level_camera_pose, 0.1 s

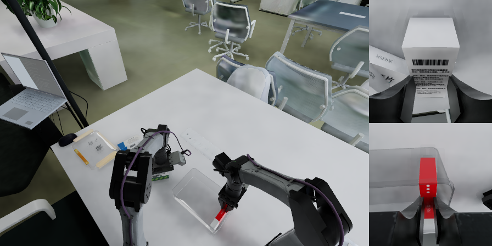R 159 782 284, 5 100 -4, 75 -6 -66, 12. L -145 792 455, 0 100 1, 20 1 -98, 43. Camera 837, -1 72 70, 100 1 0
R540696321505600496575494434012 L464698364500600501520501402043

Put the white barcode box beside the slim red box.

R540698321506600495575492434006 L464698364500600501520501402036
